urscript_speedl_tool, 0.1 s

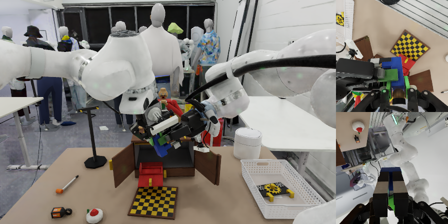R -33 319 635, -83 30 -47, 38 -31 -87, 39. L -44 312 630, 16 94 31, -84 30 -46, 25. Camera 623, 0 33 94, 100 1 0

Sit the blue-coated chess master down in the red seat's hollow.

speedl(in_tool([0.000, 0.000, 0.000, 0.00, 0.00, 0.00]), a=5) # right
rq_move(85) # right
speedl(in_tool([0.000, 0.000, 0.000, 0.00, 0.00, 0.00]), a=5) # left
rq_move(255) # left
